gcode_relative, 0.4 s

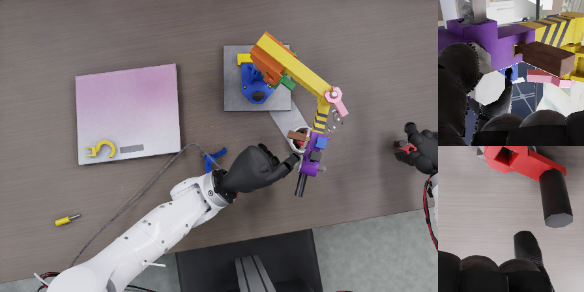R 364 -415 56, 25 51 -82, -86 51 5, 48, tips -1 -111 200, 6 -176 197, -3 -123 118, 10 -123 107, 23 -120 99. L 363 -105 220, -12 -97 -21, 63 -24 74, 17, tips -17 127 194, -18 153 192, -27 122 116, -12 121 111, 6 120 104. Camera 347 50 1167, 8 -1 -100, -16 -99 0

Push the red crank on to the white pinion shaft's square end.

T1 G91 G1 X-2.6 Y-5.1 Z-12.7 A-1.9 B-1.3 C0.7 S50.0
T2 G91 G1 X0.0 Y0.0 Z0.0 A0.0 B0.0 C0.0 S0.0
